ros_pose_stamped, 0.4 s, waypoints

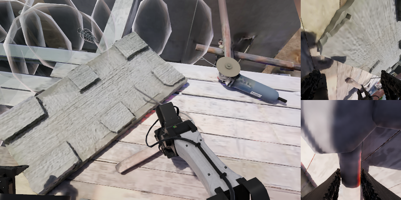R 259 -2 35, 14 14 -98, -79 -58 -20, 33. L 53 396 133, 51 -14 -85, 86 13 49, 93. Camera 53 20 796, 44 6 -90, 15 -99 0
right_pose: {position: {x: 0.2588, y: -0.0025, z: 0.0354}, orientation: {x: -0.889, y: 0.446, z: -0.032, w: 0.097}}
right_gripper: {position: 0.0335}
left_pose: {position: {x: 0.0530, y: 0.3962, z: 0.1333}, orientation: {x: 0.647, y: 0.712, z: 0.121, w: 0.245}}
left_gripper: {position: 0.0932}

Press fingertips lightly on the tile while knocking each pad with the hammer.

right_pose: {position: {x: 0.2184, y: -0.0254, z: 0.0130}, orientation: {x: -0.894, y: 0.448, z: 0.024, w: 0.011}}
right_gripper: {position: 0.0000}
left_gripper: {position: 0.0937}
